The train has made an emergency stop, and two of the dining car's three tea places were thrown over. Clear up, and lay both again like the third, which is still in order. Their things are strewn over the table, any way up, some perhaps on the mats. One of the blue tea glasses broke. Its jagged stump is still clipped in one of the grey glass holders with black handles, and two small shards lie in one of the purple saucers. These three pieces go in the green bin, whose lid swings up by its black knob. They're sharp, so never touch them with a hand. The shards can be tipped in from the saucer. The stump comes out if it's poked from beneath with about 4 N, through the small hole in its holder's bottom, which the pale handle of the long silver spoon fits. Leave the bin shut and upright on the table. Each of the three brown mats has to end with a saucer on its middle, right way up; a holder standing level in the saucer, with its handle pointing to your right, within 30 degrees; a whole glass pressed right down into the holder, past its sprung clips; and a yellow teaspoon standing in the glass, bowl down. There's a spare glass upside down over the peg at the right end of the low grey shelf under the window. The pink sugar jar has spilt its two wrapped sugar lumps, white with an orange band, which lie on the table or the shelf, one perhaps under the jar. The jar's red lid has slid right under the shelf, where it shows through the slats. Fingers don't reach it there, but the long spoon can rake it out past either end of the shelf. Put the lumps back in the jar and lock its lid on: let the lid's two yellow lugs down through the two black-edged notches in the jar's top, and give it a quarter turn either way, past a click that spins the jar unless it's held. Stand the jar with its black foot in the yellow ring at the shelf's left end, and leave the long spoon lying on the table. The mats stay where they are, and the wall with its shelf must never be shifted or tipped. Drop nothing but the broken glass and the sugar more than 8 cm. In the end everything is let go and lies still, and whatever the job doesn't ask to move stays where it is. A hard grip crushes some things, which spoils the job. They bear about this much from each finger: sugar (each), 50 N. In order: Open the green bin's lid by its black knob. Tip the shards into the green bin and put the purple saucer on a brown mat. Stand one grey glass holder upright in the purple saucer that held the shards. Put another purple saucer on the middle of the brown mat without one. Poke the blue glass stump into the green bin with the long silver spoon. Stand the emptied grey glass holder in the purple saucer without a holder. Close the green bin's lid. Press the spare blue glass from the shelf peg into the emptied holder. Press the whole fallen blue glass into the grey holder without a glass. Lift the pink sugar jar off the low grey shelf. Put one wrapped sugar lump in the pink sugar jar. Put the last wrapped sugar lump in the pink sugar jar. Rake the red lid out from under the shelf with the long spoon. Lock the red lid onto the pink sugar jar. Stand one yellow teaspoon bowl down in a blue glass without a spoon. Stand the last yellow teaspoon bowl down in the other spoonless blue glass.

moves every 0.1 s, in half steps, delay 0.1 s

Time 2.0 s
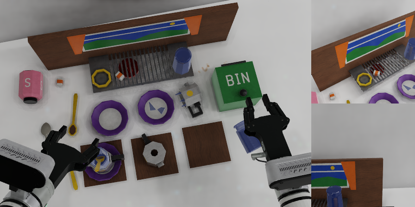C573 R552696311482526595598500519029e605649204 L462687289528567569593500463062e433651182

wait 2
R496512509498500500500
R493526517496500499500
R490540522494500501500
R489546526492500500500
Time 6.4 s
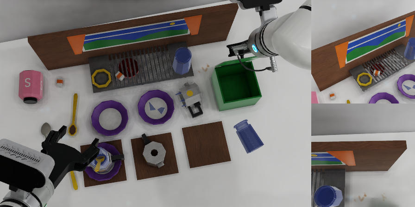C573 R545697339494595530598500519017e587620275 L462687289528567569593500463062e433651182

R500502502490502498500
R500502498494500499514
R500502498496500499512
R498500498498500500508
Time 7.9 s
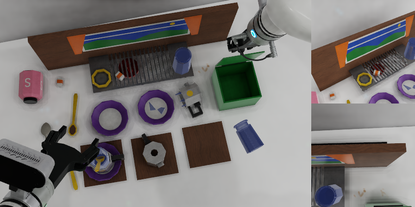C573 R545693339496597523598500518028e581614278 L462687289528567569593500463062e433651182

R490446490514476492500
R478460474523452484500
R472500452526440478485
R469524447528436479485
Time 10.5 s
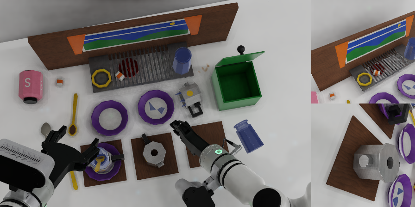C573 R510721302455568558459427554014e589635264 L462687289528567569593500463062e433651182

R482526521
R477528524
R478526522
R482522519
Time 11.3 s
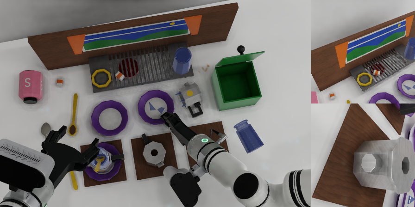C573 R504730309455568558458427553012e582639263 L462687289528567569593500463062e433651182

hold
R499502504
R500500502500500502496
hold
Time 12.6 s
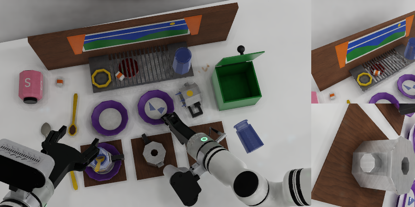C573 R504730309454568558458427553003e582638264 L462687289528567569593500463062e433651182

R507446503502496498498
R518432503502492498498
R542434506502484498498
R564442506500480498498
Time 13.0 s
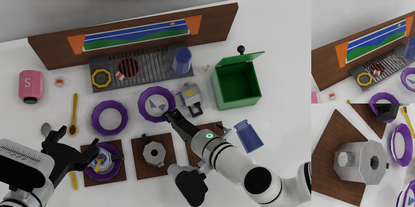C573 R505719308451568555456426551003e588630268 L462687289528567569593500463062e433651182

R582458507500476498498
R587470504502474498498
R595484505503476496498
R593488503500474498498e589472448
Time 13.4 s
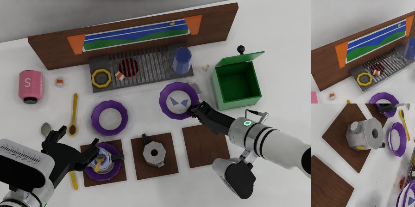C573 R520710309442567546447426542003e606618267 L462687289528567569593500463062e433651182

R595498502500474498498
R600508500501472494498
R595516491497474495498
R585518490496478499498
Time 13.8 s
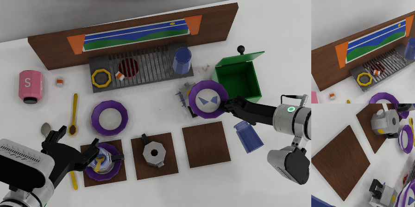C573 R538708310435567534439426529003e622619253 L462687289528567569593500463062e433651182

R559514491496482501498
R540510493496486501498
R515504497498492502498
hold
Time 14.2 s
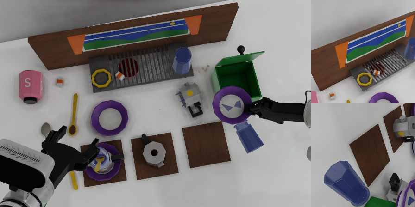C573 R550711309431568525435427522003e623624247 L462687289528567569593500463062e433651182

R494498501
R498498502
R498498502
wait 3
R494498499493508505498
R490496498484516509498
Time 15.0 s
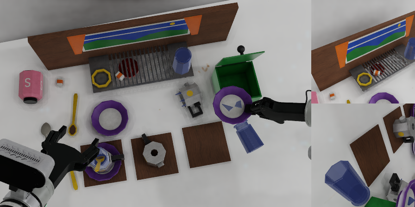C573 R549710309431568524436426523003e623625247 L462687289528567569593500463062e433651182

R485494493472528517498
R481494490463536522498
R481492492457540524498
R480490498454542528498
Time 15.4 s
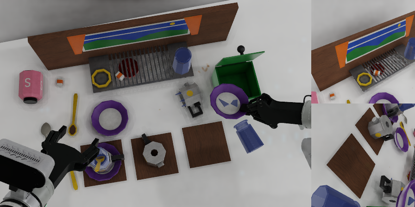C573 R546709308427564526455427552003e623625246 L462687289528567569593500463062e433651182

R484488501452542530498
R488488500450542529498
R491486502450540529498
R495486503448538529498
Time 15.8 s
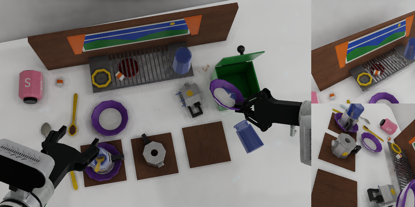C573 R542705309422557528491447584003e622626246 L462687289528567569593500463062e433651182

R499484506448538529498
R500478508448536529498e498504498
R506480511447534531498
R510484512447532531498
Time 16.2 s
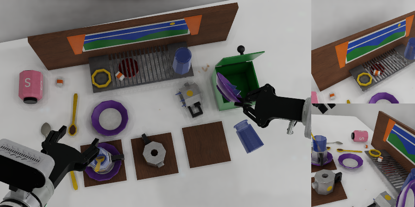C573 R542701311418550529525485596003e621626247 L462687289528567569593500463062e433651182

R510484514445532530498
R510484514445530530498
R510488512452526528498
R510492510457522522498
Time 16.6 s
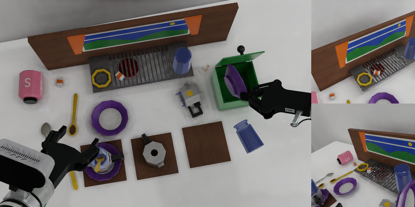C573 R544697314415542530545531584003e619627249 L462687289528567569593500463062e433651182

R507494505468514516498
R505496505480510510498
R502500500491504506498
hold
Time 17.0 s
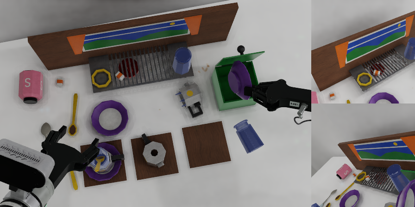C573 R546696316413539531548551571003e618628250 L462687289528567569593500463062e433651182

hold
hold
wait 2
R499502494512492492498
R496504489525484484498
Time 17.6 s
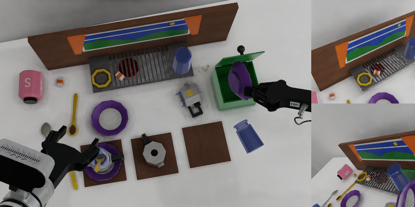C573 R546696315413539531548550572003e618628250 L462687289528567569593500463062e433651182

R494506477539474475498
R493508470549466468498
R492512466553462467498
R490514466555464466498
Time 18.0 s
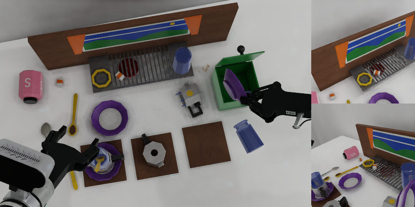C573 R543698310415546525536516592003e621625249 L462687289528567569593500463062e433651182

R491518464555464466498
R491518464555462466498
R492524464557462466498
R489526461555462466498
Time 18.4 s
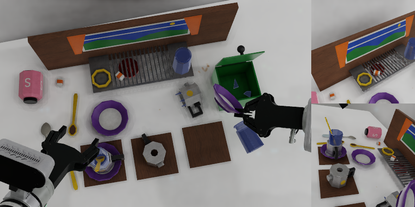C573 R541701303421557524507469595003e625622245 L462687289528567569593500463062e433651182

R491534462553464465498
R488534465557462466498e506506479
R491544464555464466498e501514482
R487548463555464468498
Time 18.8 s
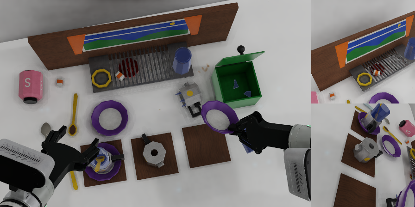C573 R539708296430565529471437572003e627622242 L462687289528567569593500463062e433651182

R487554469548466472498
R488558477541470475498
R492552488530482483498
R494538497518488491498e484544468
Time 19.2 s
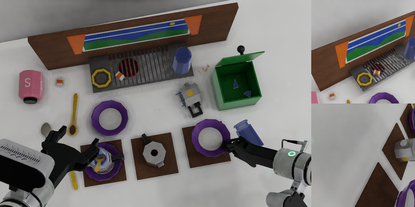C573 R537720290436568535444427539003e624626242 L462687289528567569593500463062e433651182

R500522500507496497498
R501510496
hold
hold
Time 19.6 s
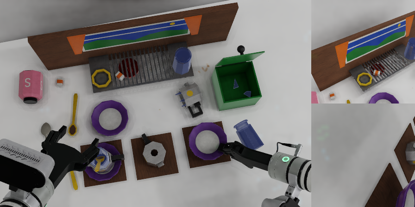C573 R536724289436568536441427533003e623632237 L462687289528567569593500463062e433651182

hold
R502516502
R502530502
R501534496
R497528493e475538459
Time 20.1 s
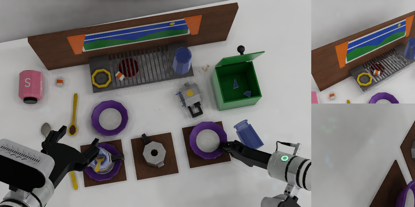C573 R537727290437568537440427532003e621636233 L462687289528567569593500463062e433651182

R498514498497502504514e484522475
R499506496498500502511
R500500500498502502508
hold
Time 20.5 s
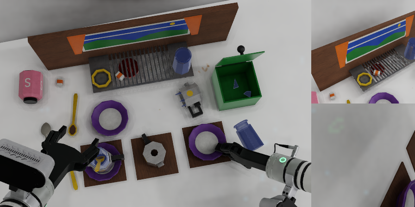C573 R536730290436568536441426533013e618640229 L462687289528567569593500463062e433651183

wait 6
R509490494 L509504508491502504500
R518482489 L515508515482506507500
R534472482 L537510529473510513500
R539464479 L548516537466512516500
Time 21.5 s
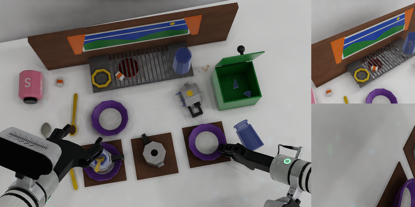C573 R538727288436567536442426533013e621637228 L464689290526574561593498462062e431651194

R534452484 L573520536464514520500
R524442490 L586528528462512519500
R509450498 L599532504475506514500
R497462507 L597538482490496508500
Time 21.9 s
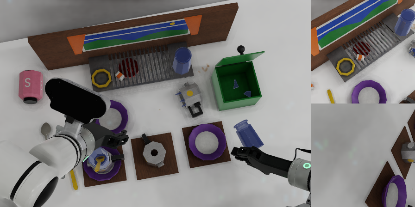C573 R543717285436567536442426535013e628628227 L477696295519590538591499458062e434647224

R495478507 L586552455502488502500
R499490506 L573554445511482496500e528538446
L556556449514482492500e504530438
L537556464513488494500
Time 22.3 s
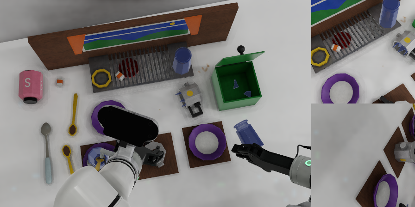C573 R543713286436567536442426534013e630622234 L493706287514590542594501467062e444652223

L519546485509490496500
L511538496505494495500
L504520501e482492507
L500508498e483490517
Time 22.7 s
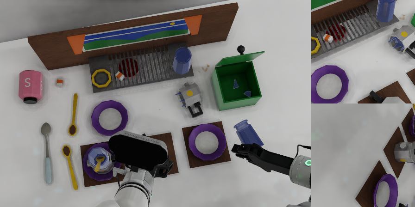C573 R543713286436568536442426534013e630621234 L497715284514587548596499473062e444655215

L495500505
hold
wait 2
L501514504
L503528507
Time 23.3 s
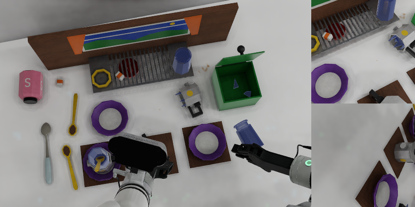C573 R543713286436568536441426534013e630621234 L497716284514587548596499473062e442654217

L502538509e492490521
L506542509e491486529
L499538514
L502534511
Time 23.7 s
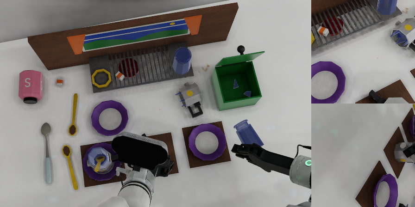C573 R543713286436568536441426534013e630621234 L498724286514587548596499473062e441653219

L503524507e497488526
L507518503e494482533
L499508508502502502460
L497502504502500502460
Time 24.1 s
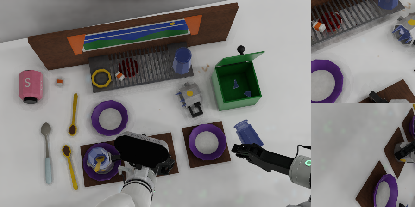C573 R543713286436568536441426534013e630621234 L498728287514587548596499473056e440651223

L500500500500500500460
L502500500500500500460
L502500498500500500460
L502500498500500500460
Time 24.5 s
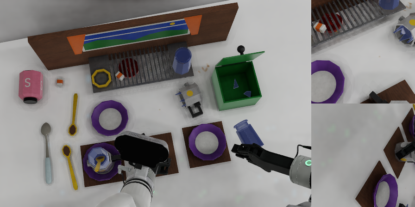C573 R543713286436568536441426534013e630622234 L498729287514586548596500473048e440651224

hold
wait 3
R494492497510492502540 L500482500
R489484496519484506540 L500464500
R481476484526478511537e466574380 L502444500493494484490e463470526
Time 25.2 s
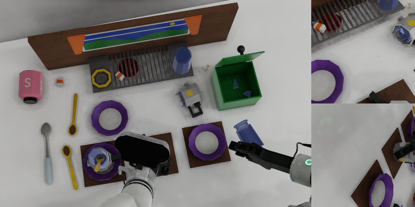C573 R542711287434565537440424525035e629625228 L498727287514587548596500473048e439650224

R468464476530474516517 L501438496484486468490e444460518
R460454474537468521507 L496444499479482457490
R456450473545462523500 L499456494477478451490
R454454475545460523500 L496468487475476449490
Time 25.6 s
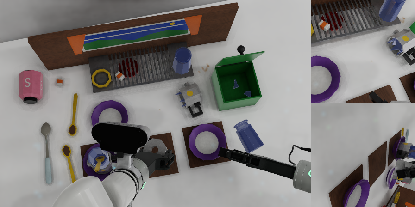C573 R536703282419548535446417486061e621638211 L501715286531586539595473485048e430645225

R454460475545458521500 L498474487473476446490
R449468480547458521500 L498480489473474446490
R443474479547458521500 L495480493473474448490
R438484484537466517500 L498480489471474446490
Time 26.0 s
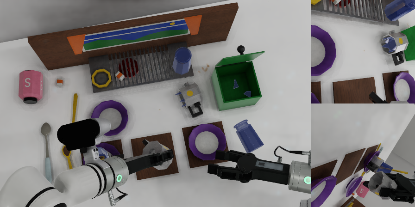C573 R526696277405526519468424443061e612646216 L502710283558576531578438507048e421641216

R436494492528474513500 L497480493471472446490
R447498498517484509500 L501482492470472445490
R459498502507492505500 L506480489470472443490
R479498502 L511478486470474443490
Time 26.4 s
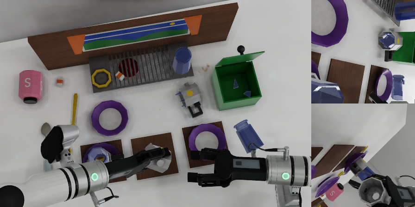C573 R515695275401516507484434426061e604650228 L502705281578555530546417532048e421644208

R494500501 L509480485470474443490
L510476488472474442490
L510476488472476444490
L510476490473478446490
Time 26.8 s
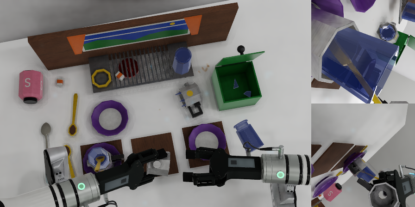C573 R513696275401515506485435425061e603651229 L503701278589528536505416554048e429651202

L507478493477478449490
L507484495481482460490
L507486497487488471490
L502490502495494485490
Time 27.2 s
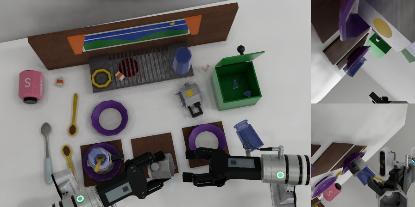C573 R513695275401515506486435425061e602651229 L504698276589507546472429565048e437655201

L500496502499498494490
L499494504
L499494504
L499494504
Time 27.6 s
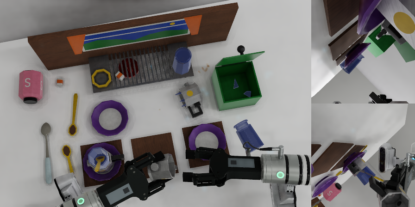C573 R513695275401515506485435425061e602651229 L505698276588504547468432566048e439656202

L499496504
hold
hold
hold
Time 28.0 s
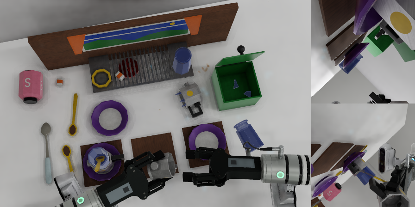C573 R513695275401515506485435425061e602651229 L505698276588503547468432565048e439656202

R482502501
R463504501
R451506499500498502500
R452508497
R462508497
